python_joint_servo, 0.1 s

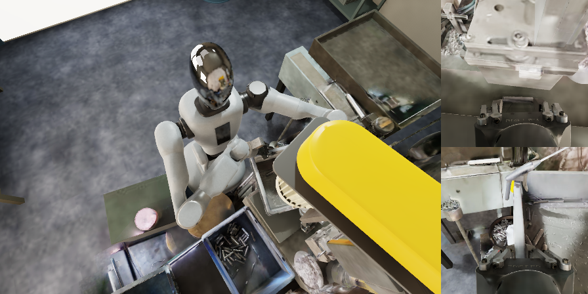R joints 16 80 -68 128 107 -28 46, 221 251 90, 17 74 -65, 97 -22 0, 20. L joints 152 48 -95 -86 -145 15 -55, 650 232 -22, 49 11 -86, 23 -97 0, 57. Camera 449 -196 1212, -32 16 -93, 45 89 0
right.servo_j([0.283, 1.400, -1.186, 2.227, 1.864, -0.492, 0.804])
right.gripper.move(0.020)
left.servo_j([2.661, 0.839, -1.659, -1.508, -2.539, 0.262, -0.960])
left.gripper.move(0.057)

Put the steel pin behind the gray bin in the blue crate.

right.gripper.move(0.000)
left.servo_j([2.639, 0.840, -1.663, -1.550, -2.547, 0.242, -1.005])
left.gripper.move(0.015)
